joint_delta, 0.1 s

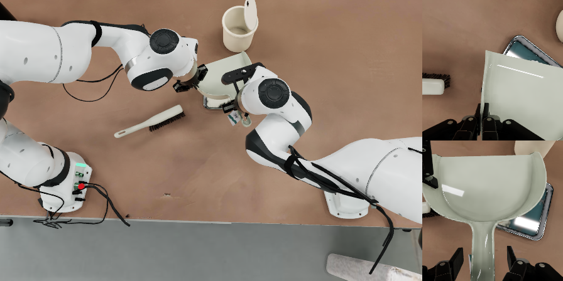R joints 7 -34 65 -151 29 145 27, 209 -103 222, 33 12 -94, 37 -93 1, 62. L joints -36 5 -26 -136 6 153 -99, 289 43 181, 13 -19 -97, 54 -81 23, 6. Camera -190 -8 1175, 27 -1 -96, 2 -100 1

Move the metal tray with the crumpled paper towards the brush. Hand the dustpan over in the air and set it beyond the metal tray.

R489514507504498514497501 L500500500500500500500495
